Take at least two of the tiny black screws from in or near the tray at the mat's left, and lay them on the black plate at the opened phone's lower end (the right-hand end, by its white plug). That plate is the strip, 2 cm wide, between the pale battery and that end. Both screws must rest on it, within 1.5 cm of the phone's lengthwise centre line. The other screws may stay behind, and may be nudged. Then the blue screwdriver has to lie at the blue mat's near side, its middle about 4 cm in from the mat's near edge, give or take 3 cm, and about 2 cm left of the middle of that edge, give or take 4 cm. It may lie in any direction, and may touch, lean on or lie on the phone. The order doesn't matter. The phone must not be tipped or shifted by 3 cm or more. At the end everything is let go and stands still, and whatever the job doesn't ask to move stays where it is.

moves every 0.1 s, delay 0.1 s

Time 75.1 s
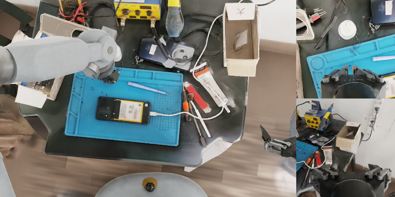C578 R585747292475560576595499531102e585702148 L465788327500600501594500466010e414645291

L501501500500500500495
L502501500500500500495
L503500499
L502500499
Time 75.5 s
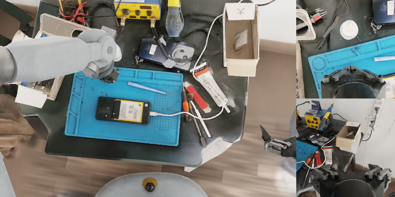C578 R585747292475560576595499531102e585702148 L465788327499600501594501466003e414644291

L502500499
L502500499500500499509
L502494499
L502487499
L499482500
L497481502e504480498
L498489501e506485500
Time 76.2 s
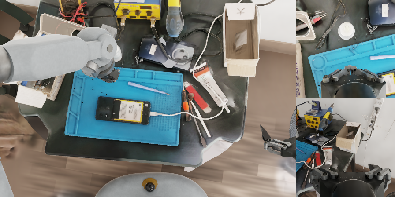C578 R585747292475560576595499531102e585702148 L466782327501600501594499467003e413641291

L497496501
L497500499
L497500500
L498500500
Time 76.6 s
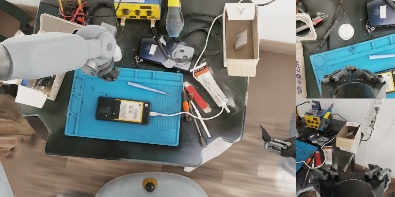C578 R585747292475560576595499531102e585702148 L466781327500600501594500466003e415638291

L498499501
L498499501
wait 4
L510500492500506501500
L520499484500512500500
L530498476499516500500
L531498475499517500500e524490505
L522498483500511499500e522489504
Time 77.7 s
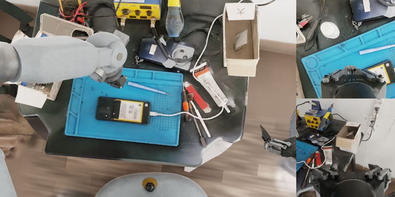C578 R585747292475560576595499531102e585702148 L473781321500600501587501451003e419637292

L518499484500511500500
L521499481500514501500
L522499482499511499500
L521498482499511499500
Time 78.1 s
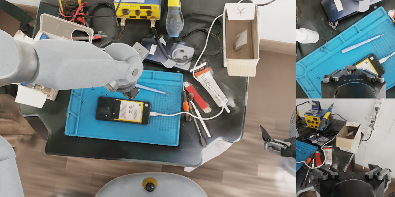C578 R585747292475560576595499531102e585702148 L484780314500600501576500436003e428634294

L522498482500513500500e520495503
L522498482500510499500e520494502
L517501487500509500500
L514503488500509500500
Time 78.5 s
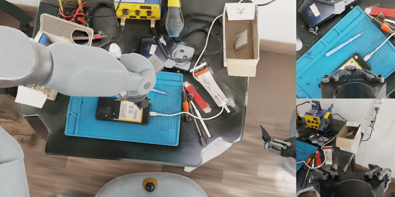C578 R585747292475560576595499531102e585702148 L490780309500600501568501426003e433633295

L517503486500509500500
L513503488500507500500
L509502493499505499500
L505504496
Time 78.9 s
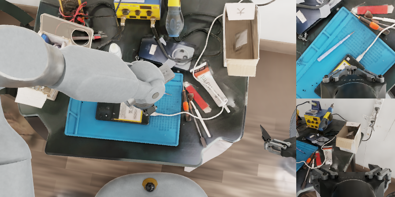C578 R585747292475560576595499531102e585702148 L495781305500600501559501419003e438634296

L503507498500501500500
L503508499
L503507499500502500500
L502507499
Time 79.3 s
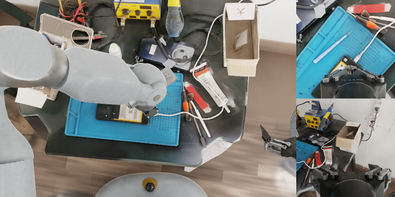C578 R585747292475560576595499531102e585702148 L496783304500600501557501418003e439636296

L502507498
L502507498
L502504500
L502502500
